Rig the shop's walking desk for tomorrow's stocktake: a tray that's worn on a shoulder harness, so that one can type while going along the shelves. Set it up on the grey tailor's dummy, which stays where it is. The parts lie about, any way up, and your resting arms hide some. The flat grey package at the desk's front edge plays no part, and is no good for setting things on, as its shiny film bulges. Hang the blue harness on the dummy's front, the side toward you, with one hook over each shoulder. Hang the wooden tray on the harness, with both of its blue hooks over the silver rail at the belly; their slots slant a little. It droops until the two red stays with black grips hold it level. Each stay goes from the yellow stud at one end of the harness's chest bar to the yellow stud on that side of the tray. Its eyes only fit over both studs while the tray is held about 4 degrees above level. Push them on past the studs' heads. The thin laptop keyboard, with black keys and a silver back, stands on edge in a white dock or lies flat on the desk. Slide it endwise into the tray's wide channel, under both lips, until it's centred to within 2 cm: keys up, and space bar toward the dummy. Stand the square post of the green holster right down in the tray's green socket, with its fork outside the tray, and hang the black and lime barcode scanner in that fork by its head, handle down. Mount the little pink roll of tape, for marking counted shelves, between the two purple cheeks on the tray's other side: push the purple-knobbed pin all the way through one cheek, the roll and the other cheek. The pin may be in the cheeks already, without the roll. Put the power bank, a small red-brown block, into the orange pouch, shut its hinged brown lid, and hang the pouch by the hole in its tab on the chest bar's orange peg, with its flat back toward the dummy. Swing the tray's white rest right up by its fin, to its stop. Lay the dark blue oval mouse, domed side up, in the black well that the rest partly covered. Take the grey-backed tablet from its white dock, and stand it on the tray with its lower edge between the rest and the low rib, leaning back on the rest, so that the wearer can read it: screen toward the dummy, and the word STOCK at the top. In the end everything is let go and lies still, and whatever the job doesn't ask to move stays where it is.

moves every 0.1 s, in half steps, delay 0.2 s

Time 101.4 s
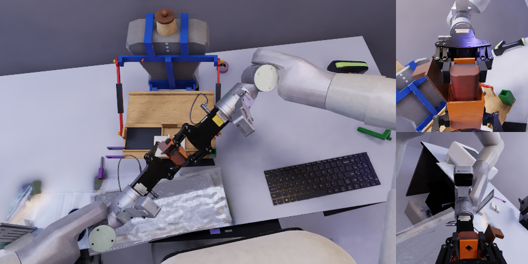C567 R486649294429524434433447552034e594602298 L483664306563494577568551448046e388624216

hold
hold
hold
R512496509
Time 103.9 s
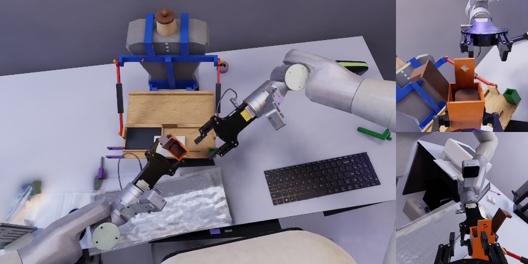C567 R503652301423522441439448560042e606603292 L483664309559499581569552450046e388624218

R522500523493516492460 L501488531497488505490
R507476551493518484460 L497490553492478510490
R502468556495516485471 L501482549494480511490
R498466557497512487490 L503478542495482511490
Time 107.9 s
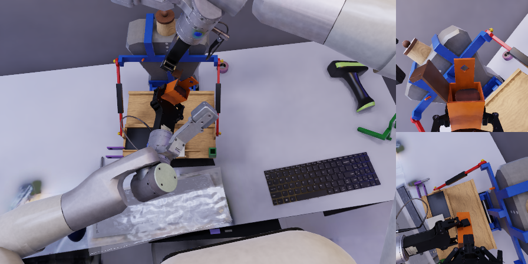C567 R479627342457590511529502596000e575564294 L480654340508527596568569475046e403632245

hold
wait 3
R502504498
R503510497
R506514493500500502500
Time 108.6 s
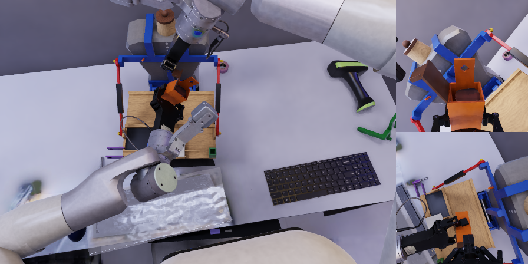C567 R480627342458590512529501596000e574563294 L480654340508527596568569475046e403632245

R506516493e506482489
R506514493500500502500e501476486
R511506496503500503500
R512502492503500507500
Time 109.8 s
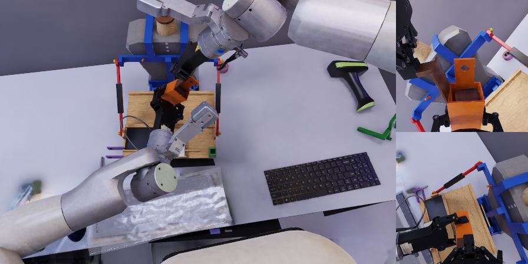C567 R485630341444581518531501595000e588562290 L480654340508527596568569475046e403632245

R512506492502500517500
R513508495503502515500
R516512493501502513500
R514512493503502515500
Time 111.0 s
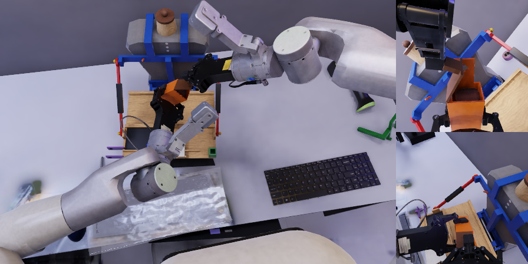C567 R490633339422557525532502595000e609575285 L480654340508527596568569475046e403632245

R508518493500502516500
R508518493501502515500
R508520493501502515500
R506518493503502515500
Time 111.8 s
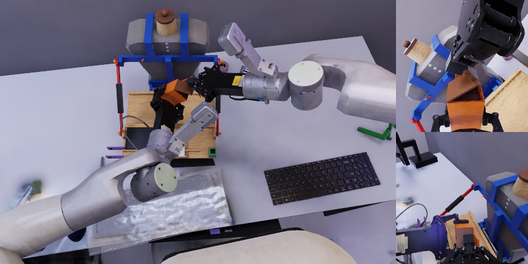C567 R492637338412536530533504594000e616585283 L480654340508527596568569475046e403632245

R504522499499504512500
R502518500502502517500
R502522498501502515500
R500524498501502515500
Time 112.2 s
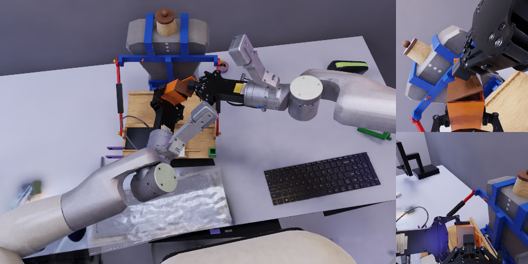C567 R492639338408524531533505594000e617590283 L480654340508527596568569475046e403632245

R498522498504502519500
R500522498501502513500
R501520496
R500506498e503512497
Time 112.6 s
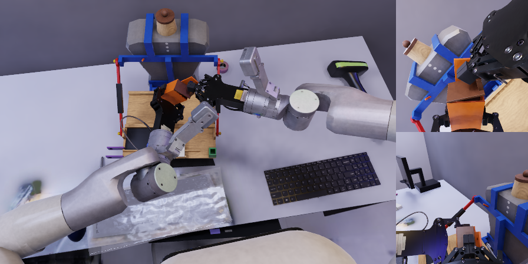C567 R492641338406512533533506594000e616595284 L480654340508527596568569475046e403632245

Re505510497
hold
hold
hold
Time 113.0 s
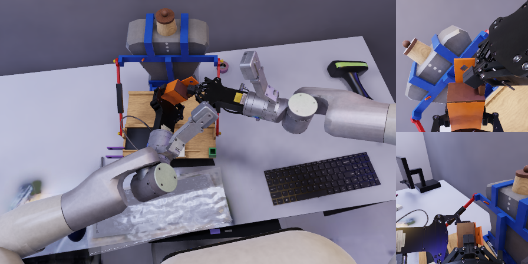C567 R492643337406511533534507594000e616596284 L480654340508527596568569475046e403632245

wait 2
R515494495
R531488490
R539482490 L497500503501498496490
R539482488 L493502505500496492490
R524488493 L486506507497494485490
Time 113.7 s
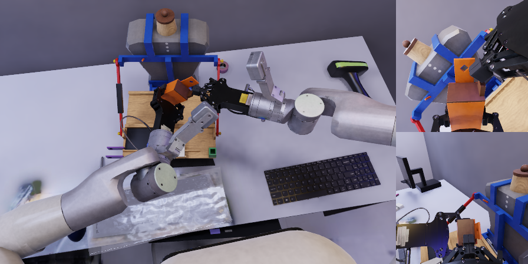C567 R496642336406512533533507594000e619596281 L479653340508527596569569476046e403632245

R508494500 L482508508496492481490
L473512512493488474490
L466514515493486466490
L462514516492484463490
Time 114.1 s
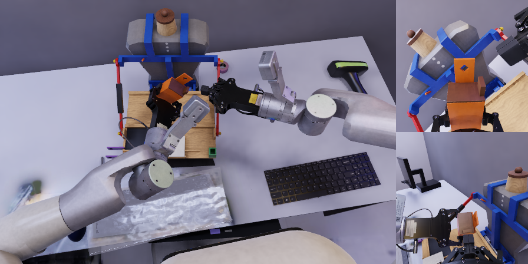C567 R500640335406511533534507594000e623596277 L477655342506528596577559478046e403634243

L462516516491484465490
L464514517491482465490
L464516515489482465490
L468514515491484467490
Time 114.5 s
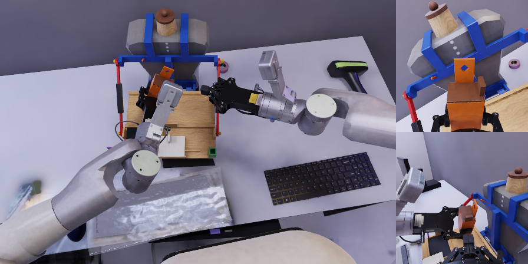C567 R500640335406511533534507594000e623595277 L469658345503533594592536485046e402637239

L472512516493484474490
L480510514494488480490e510520494
L491508512496492483490
L495510511495494487490
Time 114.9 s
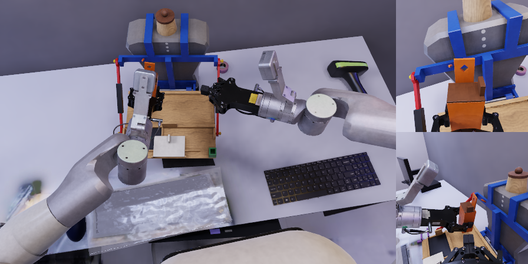C567 R500640335406511533534507594000e623595277 L463661348499538592599515495046e403639237

L495508511496496489490
L495504511498496489490
L496506509496494489490
L498506510496496489490
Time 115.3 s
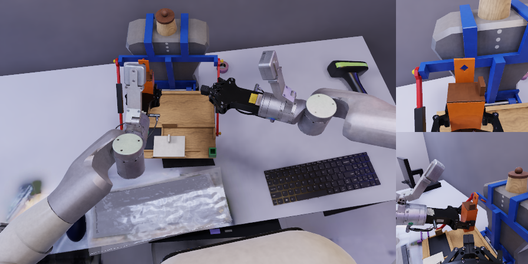C567 R500640335406511533534507594000e623595277 L460662350499541591600506499046e404642237

L500502508498498491490
L501502504
L506500501
L506500501
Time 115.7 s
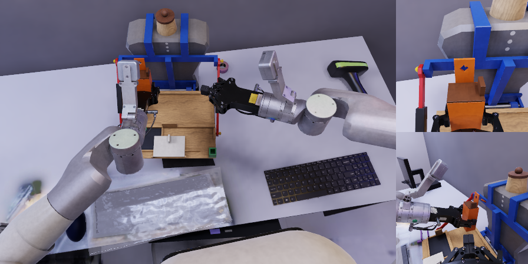C567 R500640335406511533534507594000e623595277 L459663352498543590600500502046e405642237

L506498501
L504498501
L504498501
L504498499
L504498499
L504498501
hold
hold
L504498501
L504498501
L504498501
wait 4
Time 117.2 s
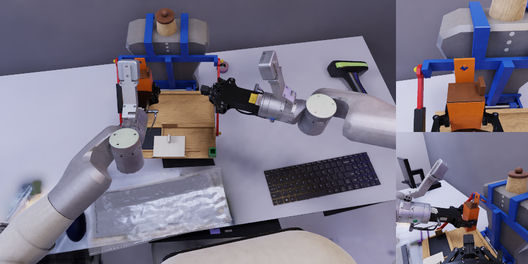C567 R500640335406511533534507594000e623595277 L460663352499543590600499501046e405642237

L500502500
L502504502
L501506504
L501508506
L500510508498502500490
L502512509
L501510506
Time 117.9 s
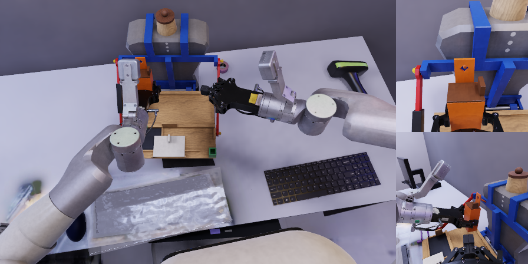C567 R500640335406511533534507594000e623595277 L460664354499543590600499501046e405643238

L501508504
L501506506
L501508506
L501508506
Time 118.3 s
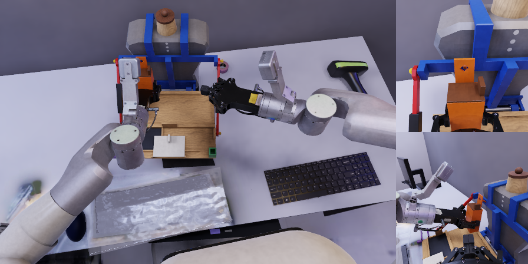C567 R500640335406511533534507594000e623595277 L460666355500544590600499501046e406643238

L501508506
L501508506
L501506504
hold
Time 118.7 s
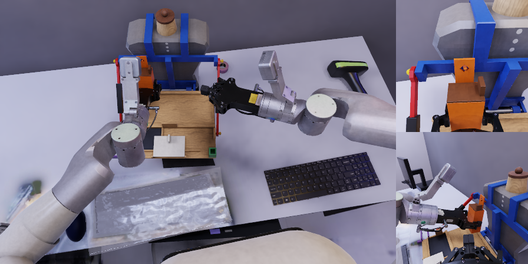C567 R500640335406511533534507594000e623595277 L460667356500544590600499501046e407643239

L500502500
L500504502502500500490
L499506504506500501490
L499508506506500501490
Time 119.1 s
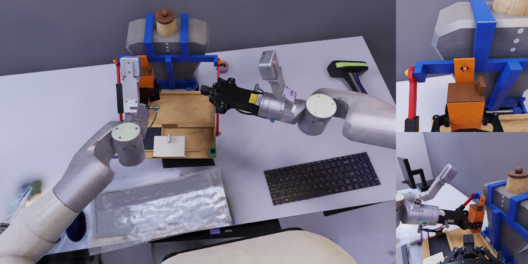C567 R500640335406511533534507594000e623595277 L460667357500544590600498501046e407643239

L498508508508500502490
L500508510508500500490
L500510510508500500490
L498508510510500500490
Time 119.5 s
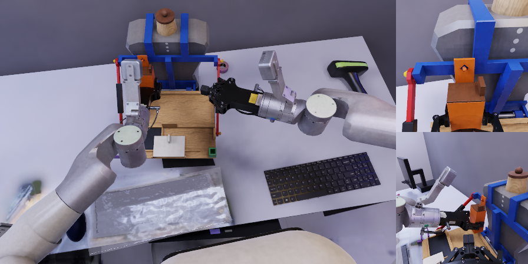C567 R500640335406511533534507594000e623595277 L460668359500538592600499500046e407644239

L499506504
L498504500
hold
hold
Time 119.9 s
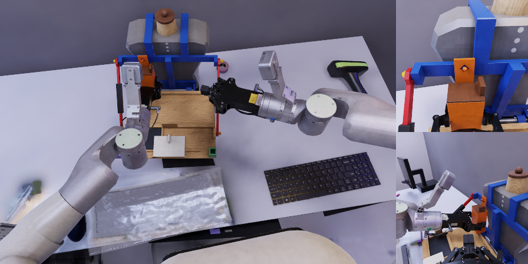C567 R500640335406511533534507594000e623595277 L460669360501533594600498500046e408645239

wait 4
L500502500500498502520
L500502500500498502520
L502502500500500500517
hold
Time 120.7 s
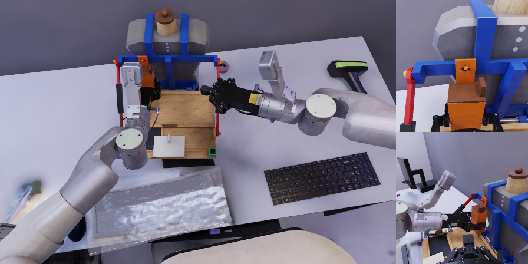C567 R500640335406511533534507594000e623595277 L460669360499533594600499501054e408645239

hold
L502502498
L502502498
L502498482
L503492470
L501492469
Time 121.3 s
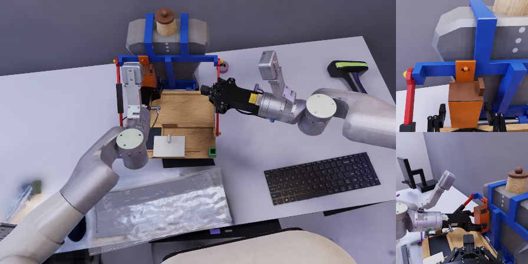C567 R500640335406511533534507594000e623595277 L460668360499533594600499501064e408645238

L500496484
L499498485
L500496484
L500496484
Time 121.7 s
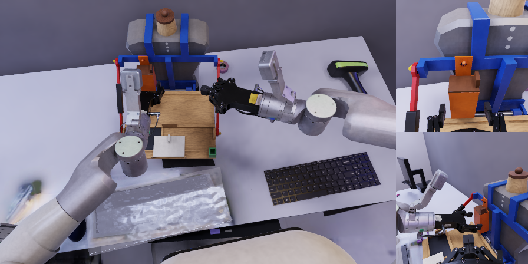C567 R500640335406511533534507594000e623595277 L460667355499533594600499501064e406645236

L499496485
L499496485
L499496485
L499498487
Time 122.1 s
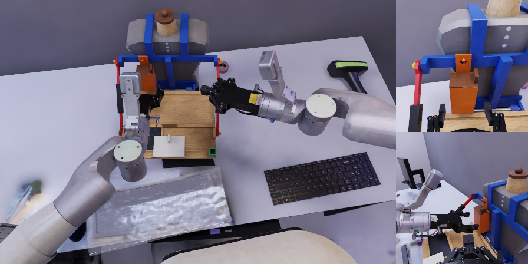C567 R500640335406511533534507594000e623595277 L460666352499533594600499501064e405644234

L499500494
hold
hold
hold
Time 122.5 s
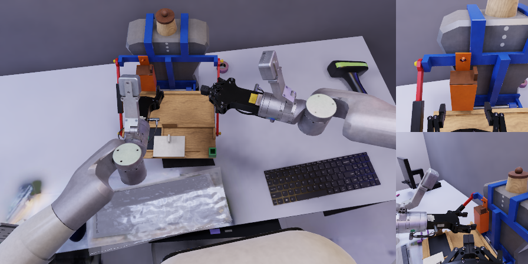C567 R500640335406511533534507594000e623595278 L460665351499533594600499501064e403644233

R497504497502496498520 L496472491498508500500
R495506497505494495520 L493442484498514498500
R498508502505494495516 L486432489502510498500
R494510499506490491500 L468446495502510498500
R492514498509484488500 L451454501501514496500
R492510498508486490500 L444462504500508498500
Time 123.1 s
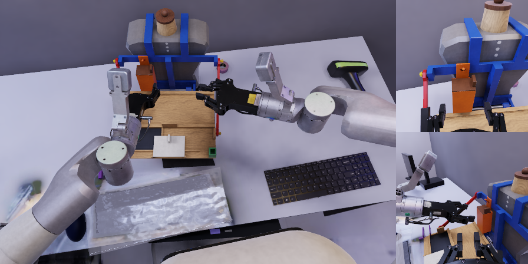C567 R499641334405513528529504596019e622595279 L459657348508534594600497493064e399639230

R491512502511486488500 L438482511498506500500
R489516495514480485500 L435498516497508497500
R490514500511484486500 L428500519497504497500
R488516499514480485500 L459498511
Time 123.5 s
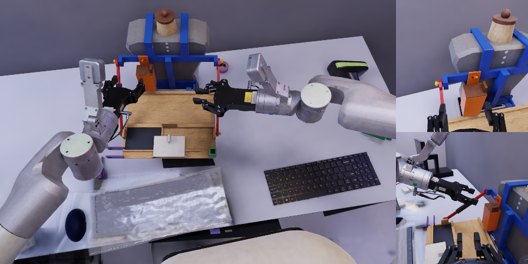C567 R497643332404520518517495598019e619594281 L449652349517535592598494484064e393632224

R485520495517474479500 L485498503e501506496
R484520497519472478500 Le502510498
R483518494519472480500 L504500499
R484520497517472479500e465494527 L504500501
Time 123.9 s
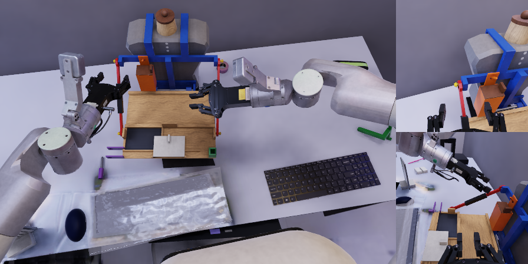C567 R494647330405531503498484599019e614591286 L442651351518536592598493483064e391630221

R484522497517472477500e461494526 L504500501
R482518498517474479500
R480518496517472479500
R482516496519470480500
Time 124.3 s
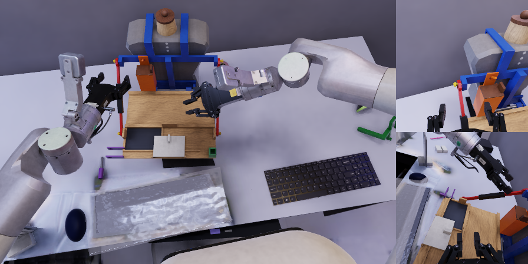C567 R491652328412546489474474593019e606589291 L442651351518536591598493483064e391630221

R482516496519470480500
R482518496517472477500
R482518496517472477500
R480518496519472480500
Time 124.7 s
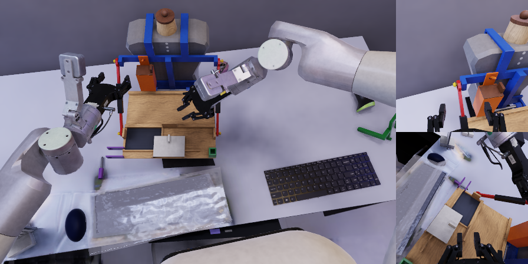C567 R488656326424561477450469581019e596586296 L442651351519536591598493483064e391630221

R482518496519472480500e443494516
R483518494517470479500e442496514
R479516493515472479500
R481520492517472479500
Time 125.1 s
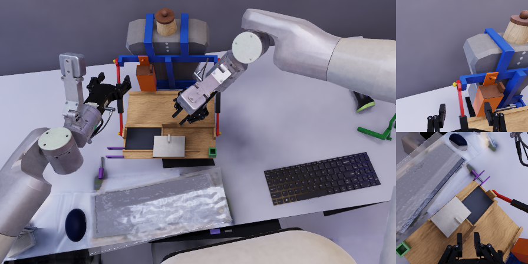C567 R485660324441575471430469564019e584583299 L442651351519536591598493483064e391630221

R481518494517470479500
R483518494517470477500
R480518496517470479500
R483518494517470479500
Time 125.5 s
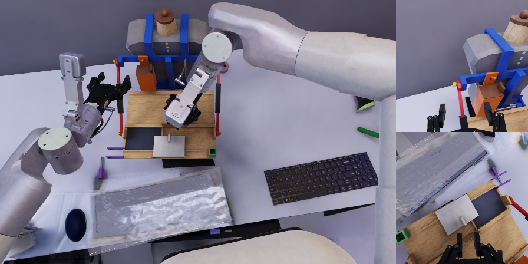C567 R482664323460587470413476544019e571581301 L442651351519536591598493483064e391630221

R483520494517472479500
R483518494517472479500
R484514497514476483500
R488510497511482486500
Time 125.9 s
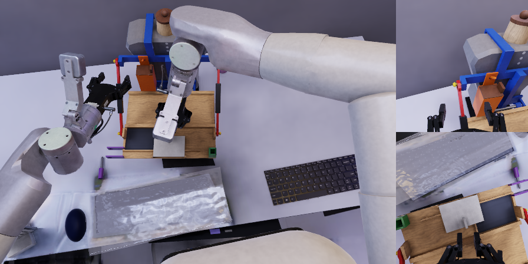C567 R479668321481595474403486522019e558580300 L442651351519536591598493483064e391630221

R492512498508486490500
R492512498508486490500
R492514498508486490500
R493514496508486490500
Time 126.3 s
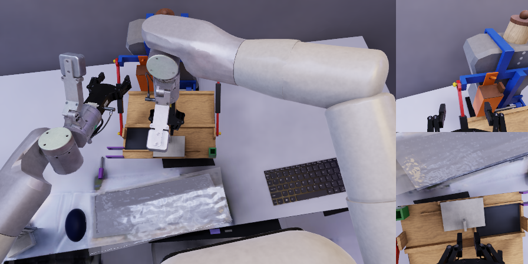C567 R477670320493598480400495508019e548580298 L442651351519536591598493483064e391630221

R496510499506492493500
R498504502
R501502504
hold
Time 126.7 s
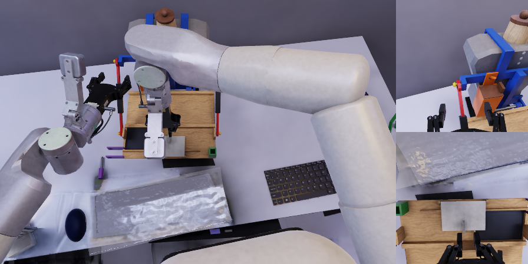C567 R476672319500599484400500500019e543581297 L442651351519536591598493483064e391630221

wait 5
R503516503
R507530506
R508526502
R504520499
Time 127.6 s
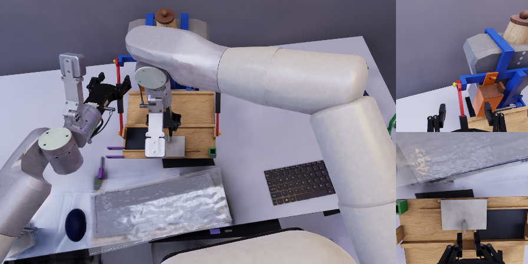C567 R477674320500599484400500500019e543581297 L442651351519536591598493483064e391630221

R502520498498500500500
R502520498
R500512498
R498510498
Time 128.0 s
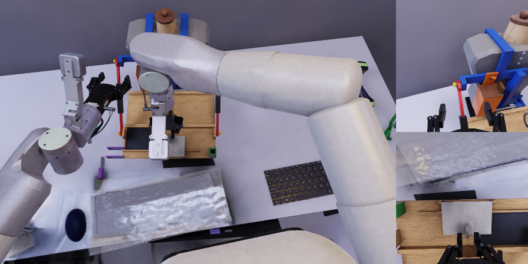C567 R478679320501599484400501500019e543584298 L442651351519536591598493483064e391630221

R498514498
R501516496
R501516496
R501510496
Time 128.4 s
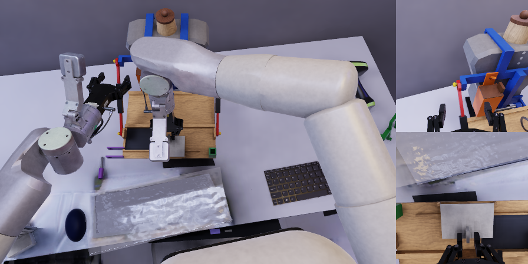C567 R477681320501599483400501500019e542585298 L442651351519536591598493483064e391630221

R501504496500500500486
R498500498500500500486
R500500498500500500492
hold
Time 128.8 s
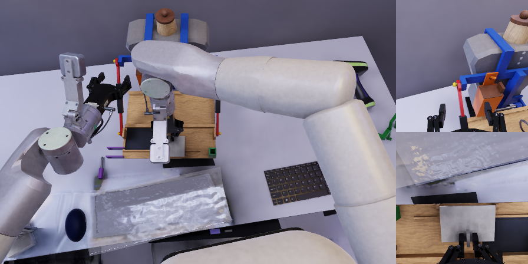C567 R478683320501599483400501500009e542586298 L442651351519536591598493483064e391630221

hold
hold
R500500500500500500506
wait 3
R500496500506500499500
R500492498515500499500
R499486496525498499500
R499482494533498499500
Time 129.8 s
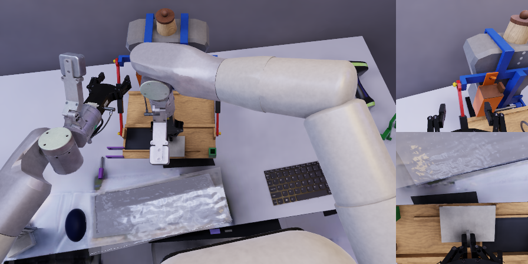C567 R478683320501599487400501500005e542584298 L442651351519536591598493483064e391630221

R500480490537498500500e520460494
R503478488539498500500e519470496
R499478485538498502500
R498480483539498500500
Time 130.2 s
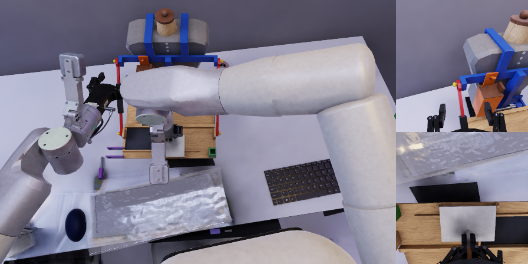C567 R478680319502599512400502500005e544576296 L442651351519536591598493483064e391630221

R498482481539496498500
R500484482539496498500e480496489
R500488480539496498500e477508493
R497494475536498502500
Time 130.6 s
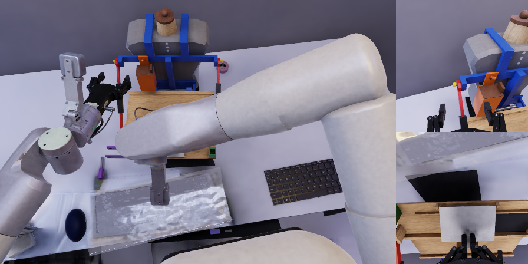C567 R478676317501591541400501501005e541570293 L442651351519536591598493483064e391630221

R498498481520498500515
R499500487505496497515
R500498500500500498511
hold
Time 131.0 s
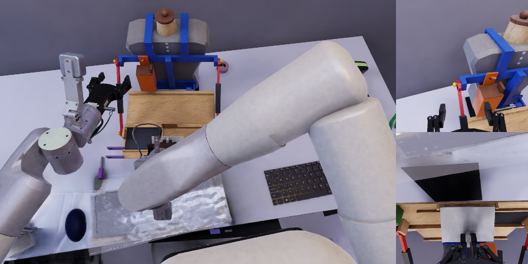C567 R478675314501581558400501500013e537571291 L442651351519536591598493483064e391630221

hold
R497500497
R497500497
R497492493
